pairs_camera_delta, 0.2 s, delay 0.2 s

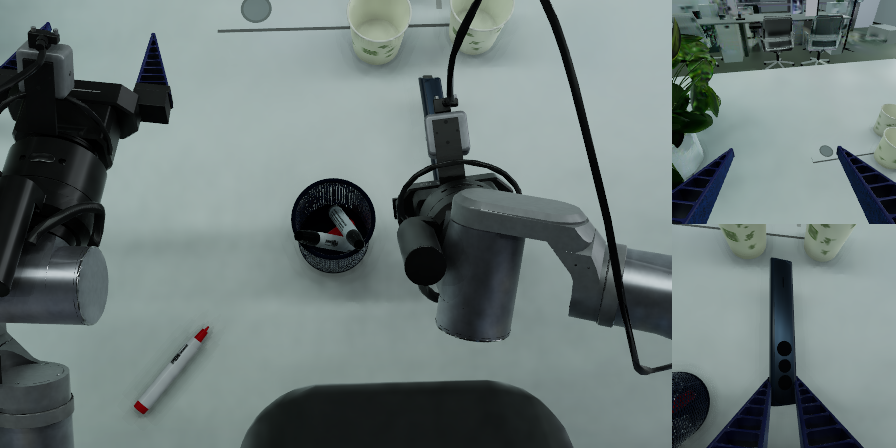R 125 -42 1113, -2 -32 95, 99 -14 -3, 24. L -233 -185 969, 10 -86 49, 99 10 -2, 103. Camera 1129, 0 -24 -97

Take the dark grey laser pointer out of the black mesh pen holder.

R: position x=-2 y=+10 z=+43 rotation rx=-0.4 ry=-1.4 rz=+6.4 grip=-24
